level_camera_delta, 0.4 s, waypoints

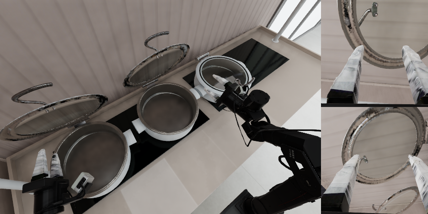R 220 479 419, -59 1 81, -20 97 -16, 70. L -304 416 104, -31 -8 95, -3 100 7, 51. Camera 768, 0 84 54, 100 0 0

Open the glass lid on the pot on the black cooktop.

R554536504488504504508 L503514477500499499499
